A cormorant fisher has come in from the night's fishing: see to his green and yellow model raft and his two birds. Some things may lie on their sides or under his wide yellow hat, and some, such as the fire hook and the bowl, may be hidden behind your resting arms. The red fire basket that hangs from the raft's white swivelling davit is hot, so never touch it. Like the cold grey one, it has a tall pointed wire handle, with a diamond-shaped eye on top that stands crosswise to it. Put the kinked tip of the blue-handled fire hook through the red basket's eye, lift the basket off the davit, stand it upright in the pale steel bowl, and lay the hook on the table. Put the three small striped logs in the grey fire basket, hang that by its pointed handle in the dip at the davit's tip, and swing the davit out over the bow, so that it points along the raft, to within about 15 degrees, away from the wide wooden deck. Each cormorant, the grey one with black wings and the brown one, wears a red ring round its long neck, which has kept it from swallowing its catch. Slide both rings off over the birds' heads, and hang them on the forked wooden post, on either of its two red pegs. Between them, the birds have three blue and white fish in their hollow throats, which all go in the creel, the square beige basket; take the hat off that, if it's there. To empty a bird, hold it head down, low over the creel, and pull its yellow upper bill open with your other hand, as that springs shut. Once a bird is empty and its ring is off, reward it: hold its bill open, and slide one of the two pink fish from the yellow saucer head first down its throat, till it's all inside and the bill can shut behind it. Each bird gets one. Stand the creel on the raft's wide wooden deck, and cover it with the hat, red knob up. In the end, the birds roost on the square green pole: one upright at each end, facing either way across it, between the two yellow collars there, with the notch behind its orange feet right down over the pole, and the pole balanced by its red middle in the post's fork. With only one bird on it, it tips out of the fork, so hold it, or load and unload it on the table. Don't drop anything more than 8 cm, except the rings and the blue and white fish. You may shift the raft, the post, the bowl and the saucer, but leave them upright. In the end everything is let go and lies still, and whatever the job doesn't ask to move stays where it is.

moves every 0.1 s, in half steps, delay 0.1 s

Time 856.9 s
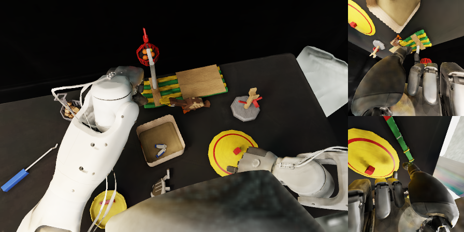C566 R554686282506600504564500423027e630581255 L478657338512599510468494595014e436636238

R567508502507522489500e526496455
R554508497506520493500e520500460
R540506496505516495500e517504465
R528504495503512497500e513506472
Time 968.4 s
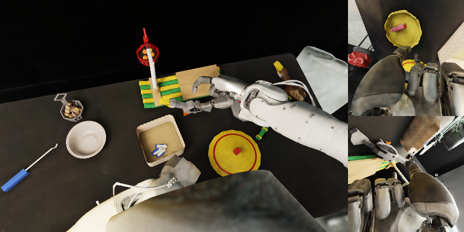C566 R520675344425566491511499401042e609617269 L509684277501600498529502596019e421637221

Re500500500 Le492484515
Re500500500 Le492484515
Re500500500 Le492484515
Re500500500 Le492484515
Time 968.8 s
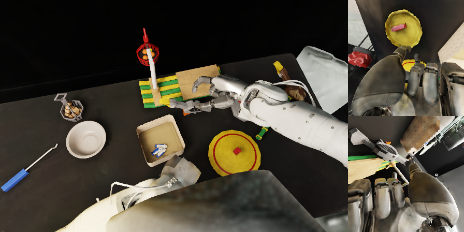C566 R520675344425566491511499401042e609617269 L509684277501600498529502596019e419634224

Re500500500 Le492484515
Re500500500 Le494484515
hold
hold
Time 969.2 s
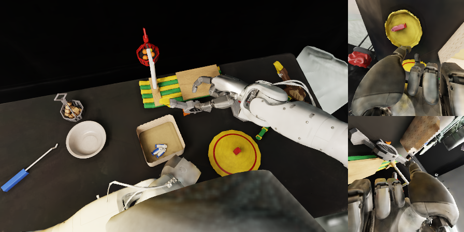C566 R520675344425566491511499401042e609617269 L509684277501600498529502596019e418631227

hold
hold
R492500500e497500503
R474496498496498493500e487498509
R451492496494496484500e477492519
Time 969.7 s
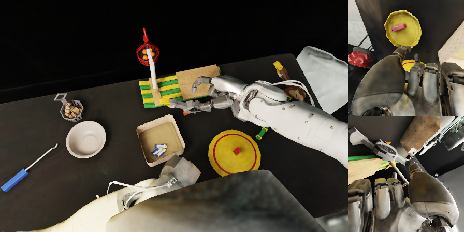C566 R519675344426566491511498401042e608617270 L509684278500600498529502596020e418631227

R434486494494494476500e467488527
R427482488496494468500e459484531
R429476487501494463500e457478533
R439472487506494458500e453476532
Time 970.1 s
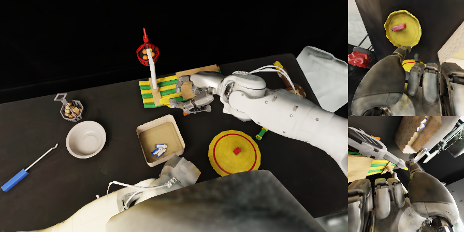C566 R505672342442580485513491401042e601614275 L509684278500600498529502596020e418631227

R449466489511494457500e454474530
R460462494514496460500e456472526
R472462497517498465500e462474521
R482468500515500473500e471480516
